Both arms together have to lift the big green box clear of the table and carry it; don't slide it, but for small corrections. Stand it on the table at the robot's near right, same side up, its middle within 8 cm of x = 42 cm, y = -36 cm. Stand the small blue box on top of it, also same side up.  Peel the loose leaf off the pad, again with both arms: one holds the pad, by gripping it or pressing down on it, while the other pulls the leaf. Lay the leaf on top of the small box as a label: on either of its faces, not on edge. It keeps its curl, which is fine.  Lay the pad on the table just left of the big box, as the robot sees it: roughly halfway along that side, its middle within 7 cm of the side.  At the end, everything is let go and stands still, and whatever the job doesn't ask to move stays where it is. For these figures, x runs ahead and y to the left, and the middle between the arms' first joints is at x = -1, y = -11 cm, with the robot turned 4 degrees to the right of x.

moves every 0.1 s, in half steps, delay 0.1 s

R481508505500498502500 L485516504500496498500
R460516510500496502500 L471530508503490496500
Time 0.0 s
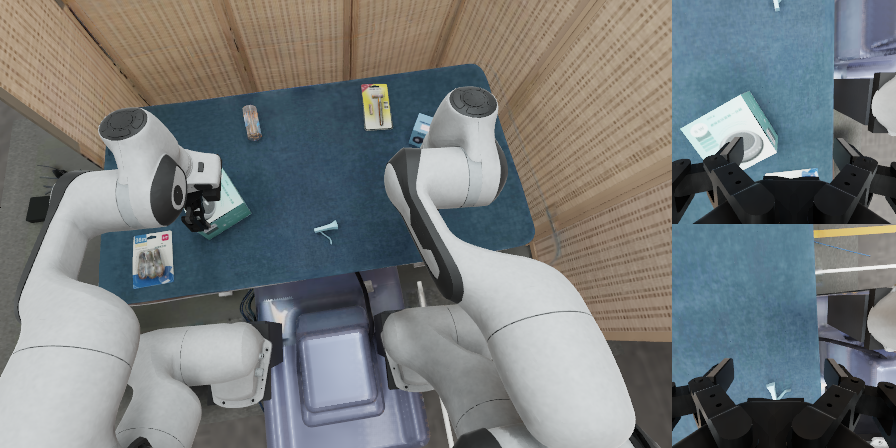C573 R550695327500600497505497400085e558608212 L424695319502600496508496400085e434608204

R435526518499492504500 L451552515503484492500
R414536523497490506500 L437570517503480490500
R403544528497490506500 L431582518504478488500
R428536522495494503500 L450564513503486492500
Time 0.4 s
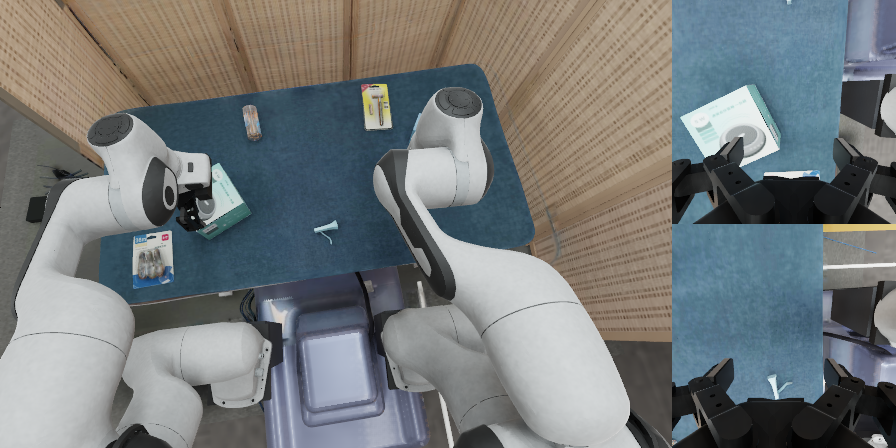C573 R542697329498600498509498400085e559607214 L418700321505600498516498401085e434606206

R428536523495494503500 L452564513503486492500
R423534527495494505500 L451564517503484490500
R410534531497492506500 L442572520506482489500
R429528526497494504500 L454560513503486490500
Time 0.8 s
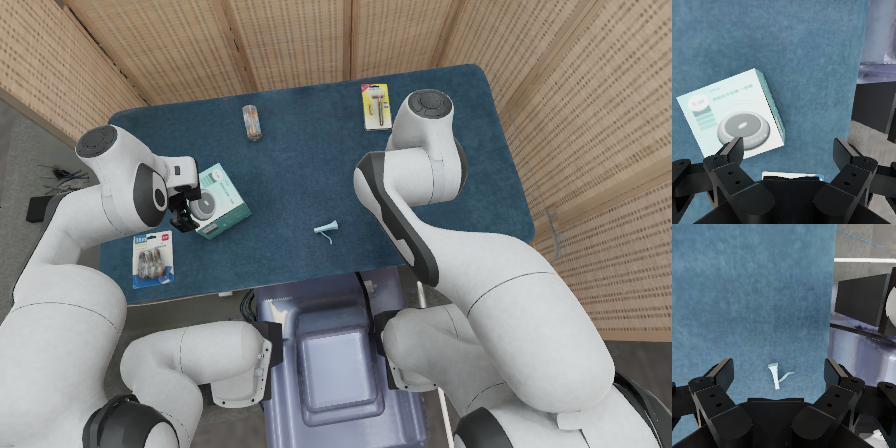C573 R532702332496600497514497401085e559605221 L410708323508600501524499403085e433604213

R425530527495494503500 L452564513503486490500
R421532529495494505500 L449568517503484490500
R408536531495494505500 L442574520506482489500
R425530525495496503500 L454562513503486490500
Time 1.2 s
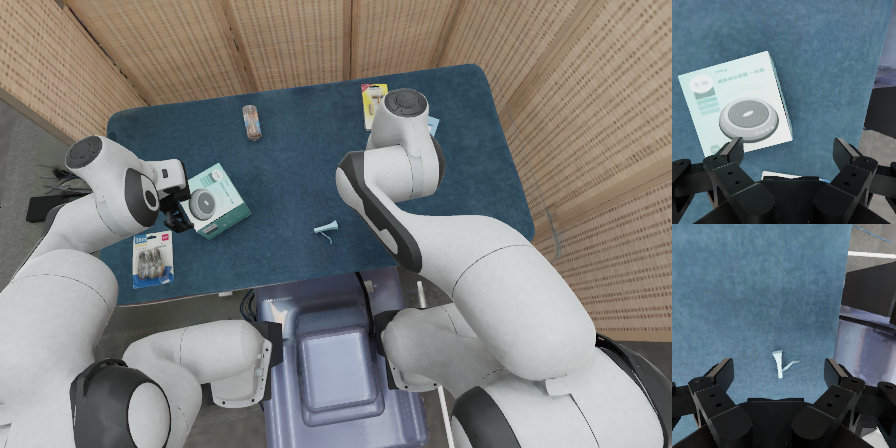C573 R522705335494600496519498402085e558602228 L402716325512599504533500406085e430602221

R423534527495494503500 L450566513503486490500
R419534528495494505500 L447566518503484490500
R408538533497492506500 L438572523503482490500
R425532525495494505500 L449558519503486492500
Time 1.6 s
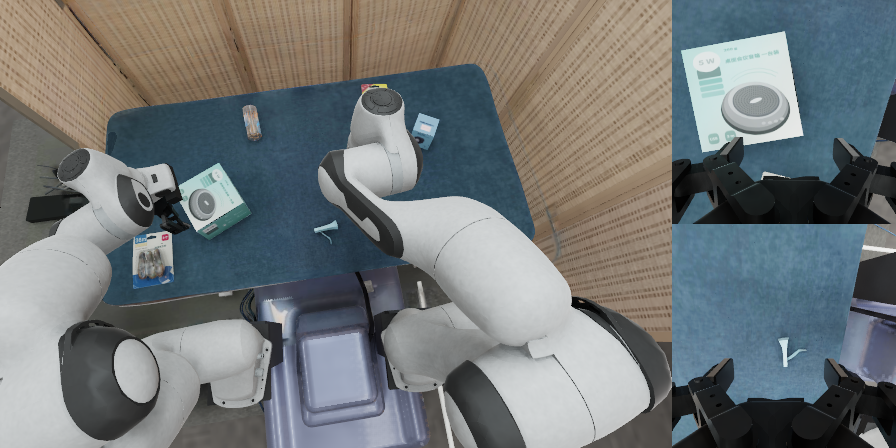C573 R512709338493600496523497403085e556601237 L395725327516598508541500409085e427600230

R421534527495494505500 L444562520501486492500
R417536528495494505500 L442564524503484492500
R406540532495492505500 L435570527503482492500
R423534525495494505500 L448558523503488494500
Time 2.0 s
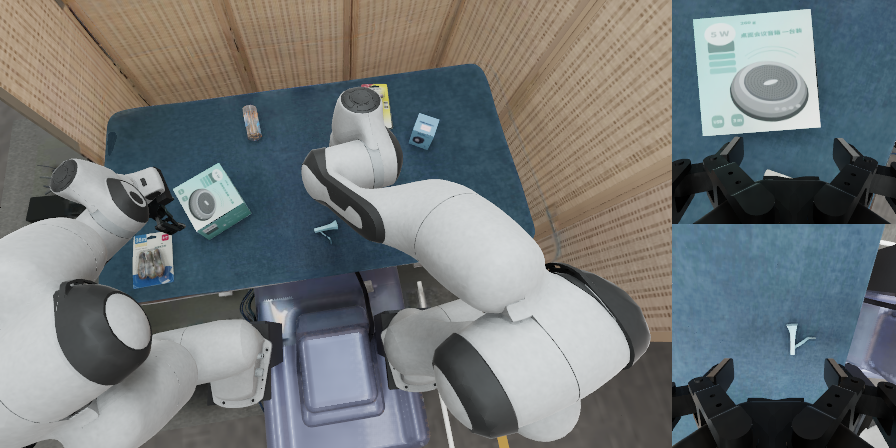C573 R502713341491599495528497404085e553600245 L388733329520597512549500413085e423600240

R419536526495496505500 L461550518501492496500
R417538528495494505500 L471540518500494498500
R406540530497494506500 L473534518502494498500
R423534525497496506500 L480526515
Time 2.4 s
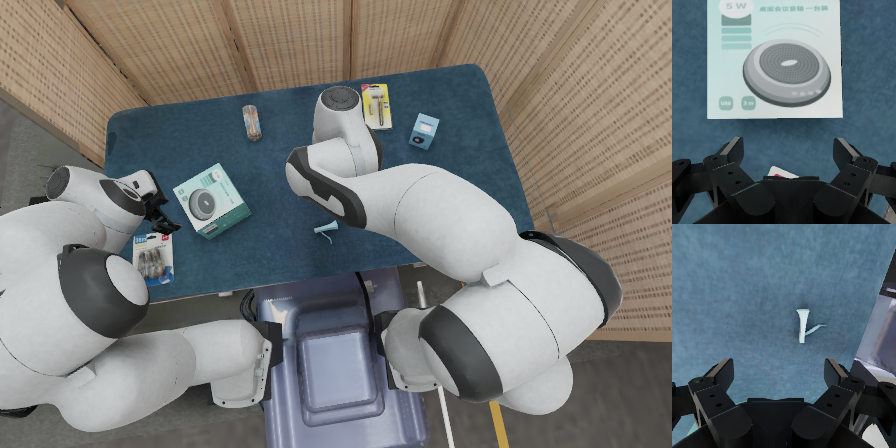C573 R491717344489599494532497405085e549600254 L382739330522597513554499416085e421601250

R419536526495496505500 L484520510
R415538528495494505500 L491514507
R404540532495492505500 L495510507
R421536525495494505500 L497510506
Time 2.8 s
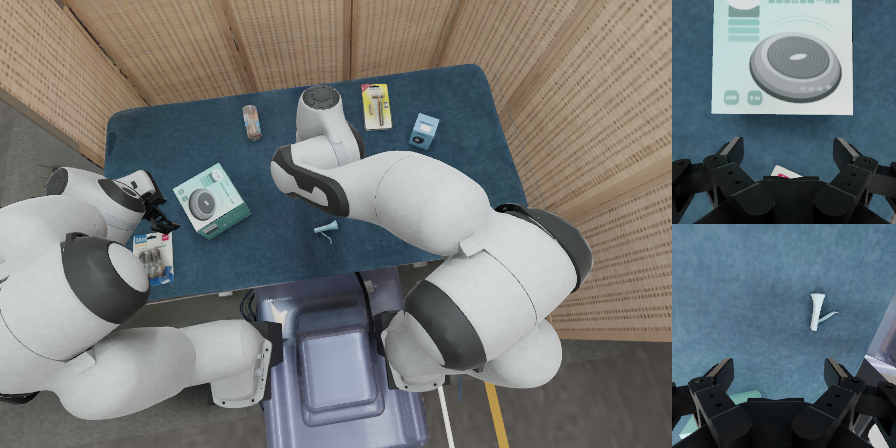C573 R481720347488599493536498407085e545602262 L380740331522597514555499417085e420602253

R417538526495494505500 L497510506
R415540528497494506500 L497510504
R404542532497494506500 L498508502
R423536525497494506500 L498504502
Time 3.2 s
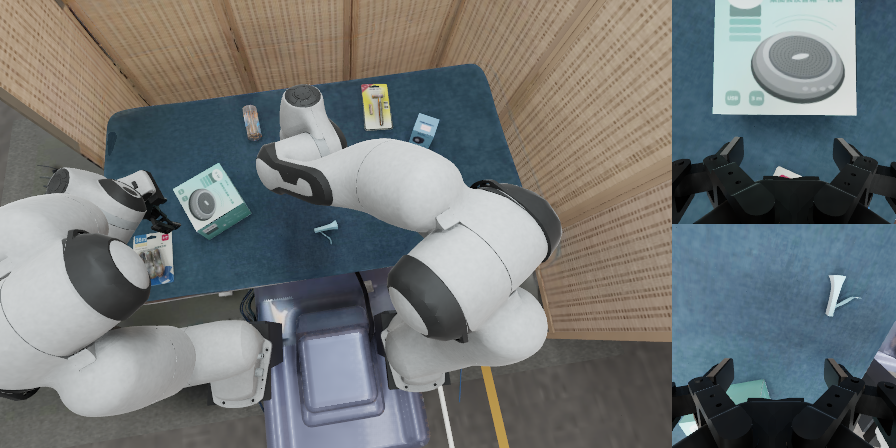C573 R471724349485599491540498408085e541604271 L380741332522596515555500417085e420602254

R419540526497494504500
R417542530497494504500
R406544534497492504500
R425538529497494504500
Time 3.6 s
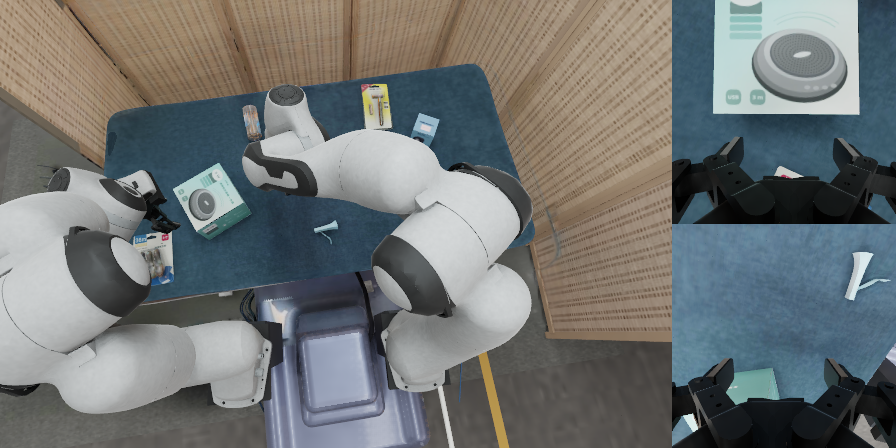C573 R460728352483598490544498410085e536608278 L379742332522597514555500417085e419602255

R423540531498492502500
R418542532500492502500
R408544535499490504500
R425538529500492502500
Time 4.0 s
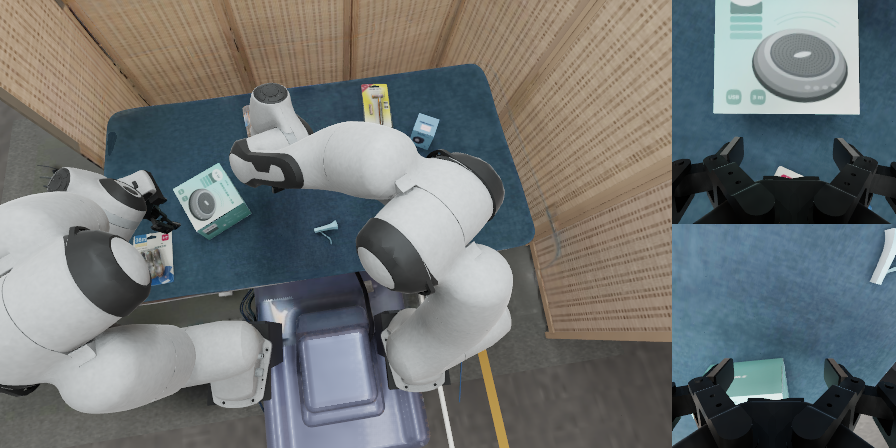C573 R451732355482598488547498412085e532612285 L379742332522597514555500417085e419602255

R425540529500492502500
R427540529500494502500
R429538528500494502500
R433534526498494502500
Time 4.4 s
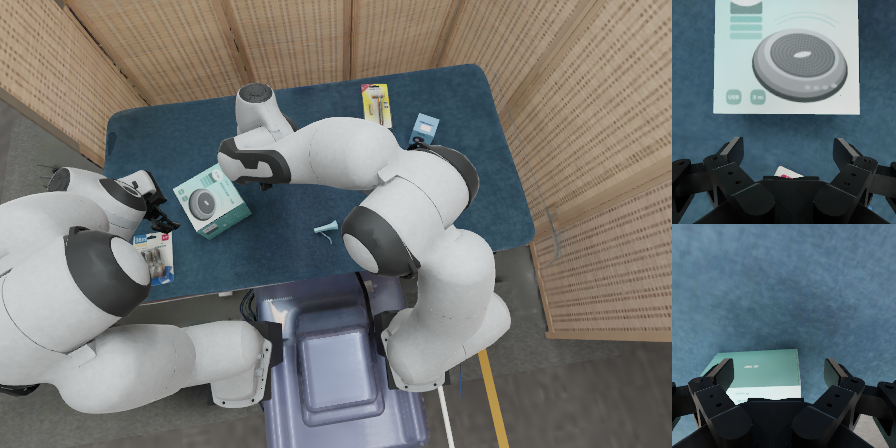C573 R440736358480597487551499414085e526618291 L379742332522597514555500417085e419602255

R442532524
R459526518
R465522515498496498500
R470520512
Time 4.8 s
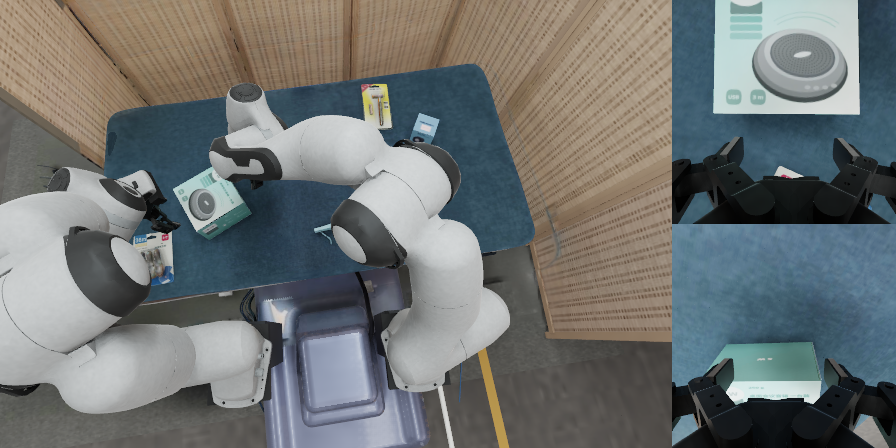C573 R433739360478597487553501415085e523623295 L379742332522597514555500417085e419602255

R472518510498496498500
R473518508
R475518506
R475518506496496497500
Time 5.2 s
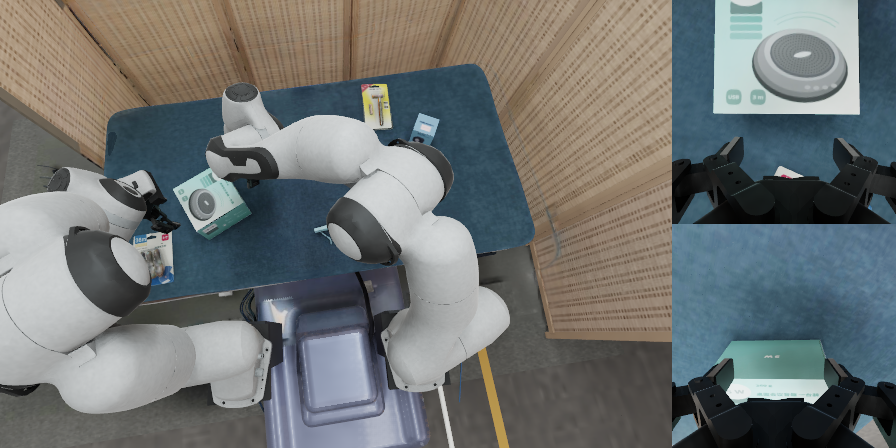C573 R430740362477597487554502416085e521626297 L379742332522597514555500417085e419602255

R477518505
R483516504
R490514502
R492512501
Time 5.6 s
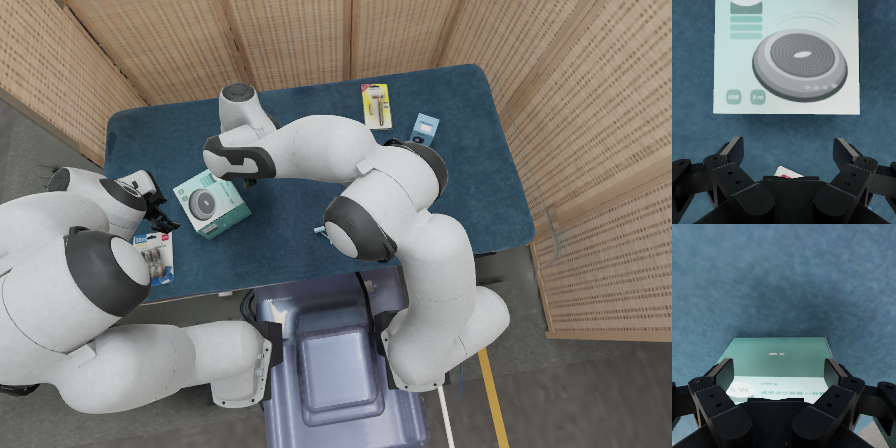C573 R428741362477596487554502416085e520627298 L379742332522597514555500417085e419602255

R494510501
R494510501
R494508501
R496508501
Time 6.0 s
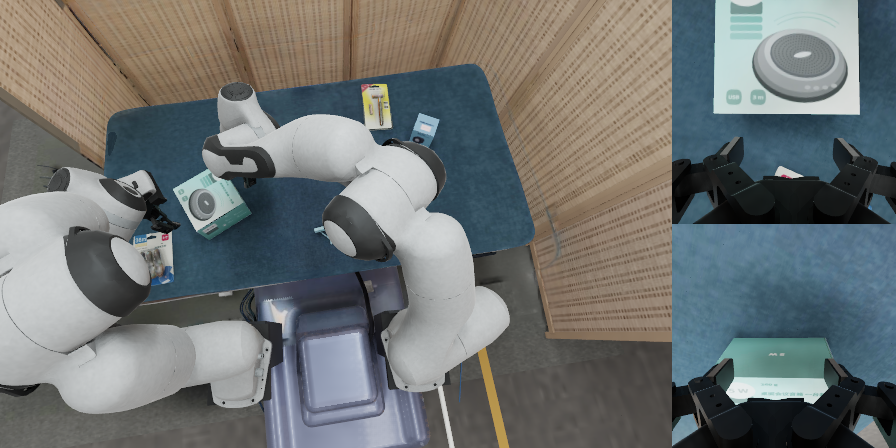C573 R427742362478597486555500417085e519628299 L379742332522597514555500417085e419602255

R496504499
hold
hold
hold
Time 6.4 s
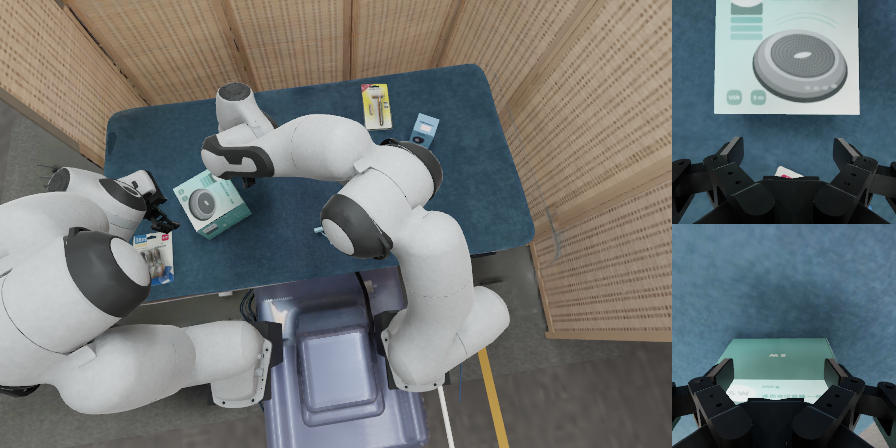C573 R426743362479597485555499417085e519630300 L379742332522597515555500417085e419602255

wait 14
R502512498 L502512500
R501524496 L504524503
R497548495 L505548505
R490572497 L505572507
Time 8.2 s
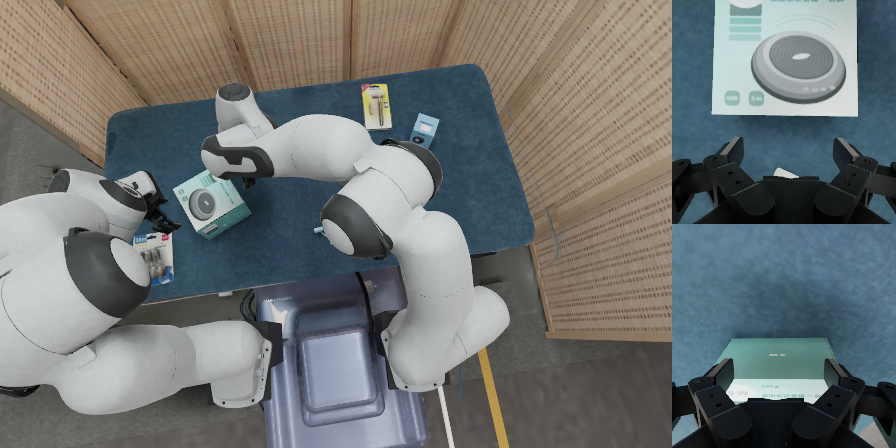C573 R426743362479597485555499417085e519629300 L380742332522596515556500417085e419602255

R486588498 L504592511
R482596501 L502602512495504505500
R477580503 L502586514495504505500
R475558506 L499566520495504505500
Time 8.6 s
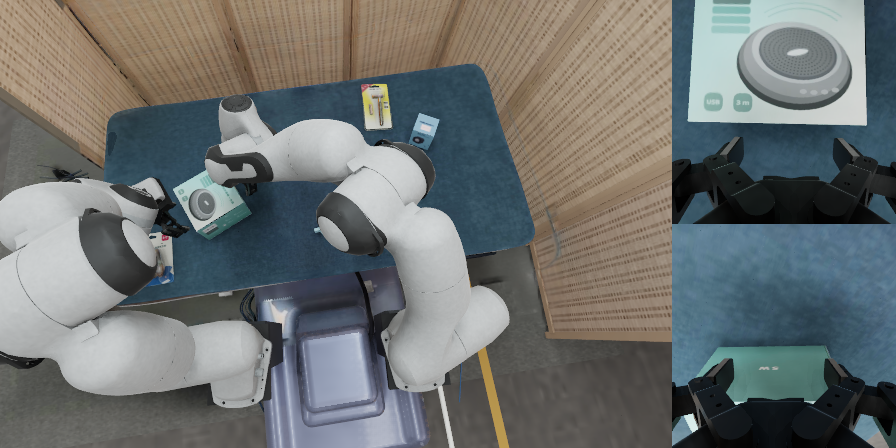C573 R426753359480597483556497417085e517633302 L383751331525596516556499417085e419605263

R473534506505502505500 L498540524497504506500
R469518507505502505500 L500524528499504506500
R467510507505502505500 L506516529
R463510505503502505500 L510514528
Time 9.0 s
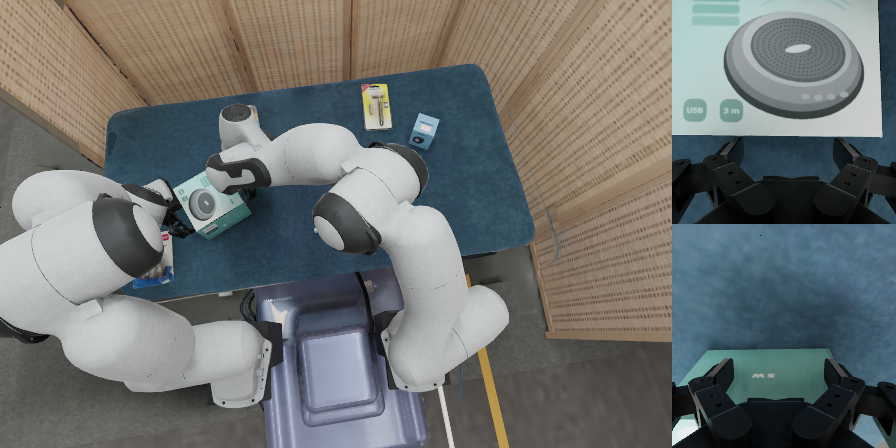C573 R424757357480597483556497417085e515636303 L385756333525596515555498417085e418607269

R458510500503502505500 L518514529500502502500
R451510493501500506500 L527512532
R442508485501500508500 L535510536500504500500
R434508480500498510500 L544508541500504498500
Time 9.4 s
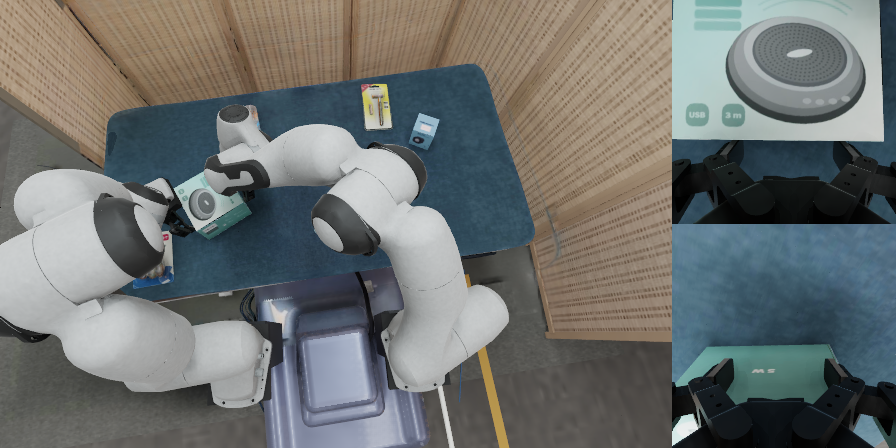C573 R424757357480597483555497417085e515636302 L385756334525596515555499417085e419607269

R433504478500498510500 L544504541
R433498478500498510500 L544498541
R430482479500498510500 L542482543
R430466481500500510500 L542464545
R430434479500500510500 L542430543
R433406478500498510500 L545402539
R435396472499498510500 L548398531
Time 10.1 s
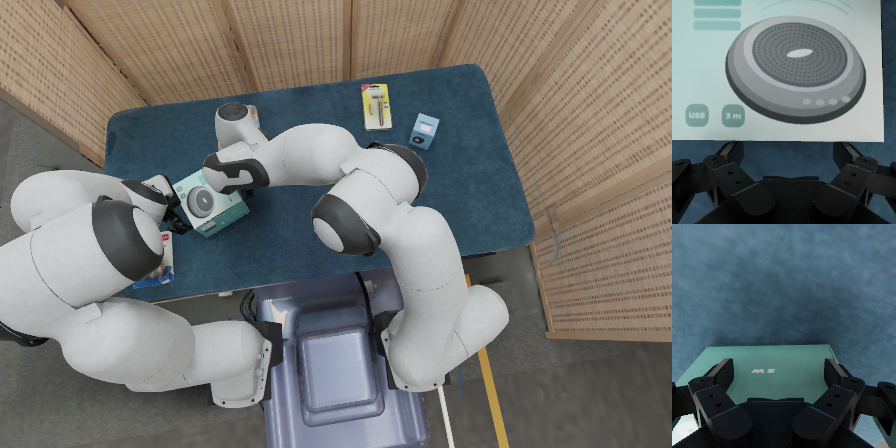C573 R423754358479597485554498416085e515635302 L384753335522596514555500416085e419606267

R440400467499496510500 L551406524501502492500
R443430461497496510500 L556432519501502492500
R443458459495496509500 L556458517499502494500
R444480457495498509500 L556476517499502494500
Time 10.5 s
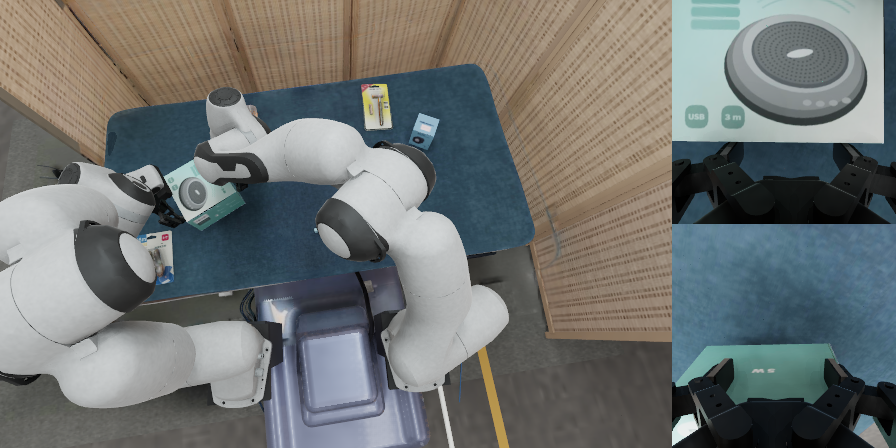C573 R422742360479597487555500416085e517630299 L383742337522596516555502416085e420603257

R444490457495498509500 L554484516497504493500
R444492457495498509500 L554486518497504493500
R443492459495498509500 L554484518497504493500
R443490459495498509500 L554484520497504493500
R443490459495498509500 L554484520499504494500
R463490462495500509500 L573484523499506494500
R485492463495502509500 L593484526499508494500
R515492466495504509500 L619482530499510494500
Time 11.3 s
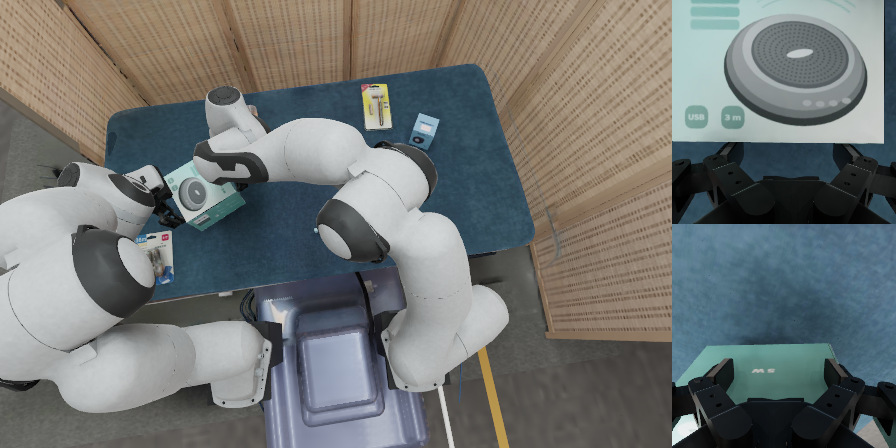C573 R423742359480597486555499416085e518629298 L384742336522596516555501416085e421602256

R535488469497506510500 L639480533499512494500
R543484470498508512500 L645478534501512496500
R545482468498508514500 L647480532500512498500
R543480468500508516500 L645482530502512498500
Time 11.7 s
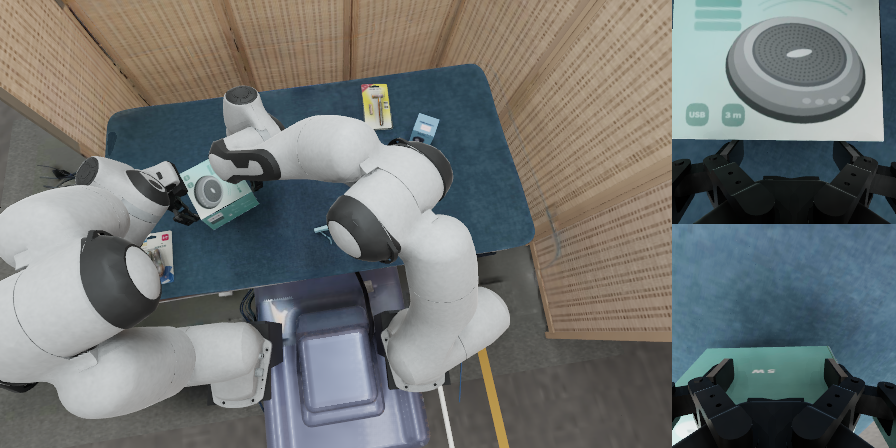C573 R435743360482597485552497415085e522625297 L396741338524596514552499415085e423602255

R539480467500508516500 L641482527502512498500
R539480469500508514500 L640484527502512498500
R539480471502508514500 L641484527502512498500
R538480473502506514500 L639484529504512499500
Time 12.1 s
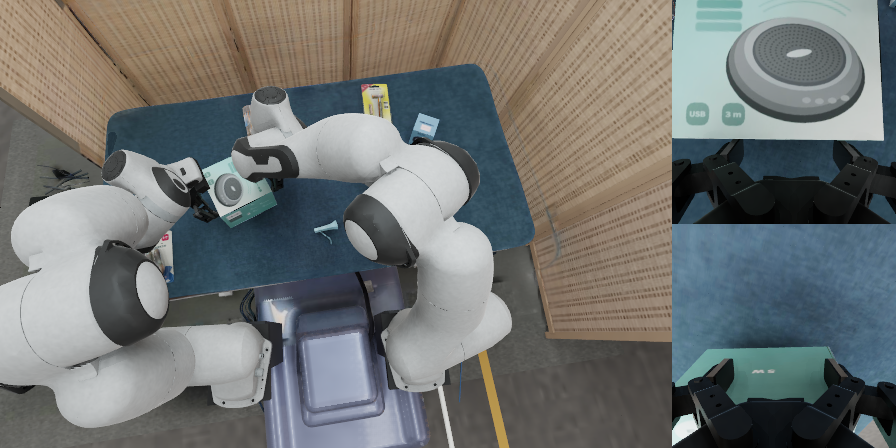C573 R450743360481597485548496412085e529620294 L410741340525596512548499412085e425601253

R538480475502506514500 L641484529504512499500
R540480476502506514500 L641486529504512499500
R538482477502506512500 L641486529504512499500
R540482478502506512500 L641486529504512499500
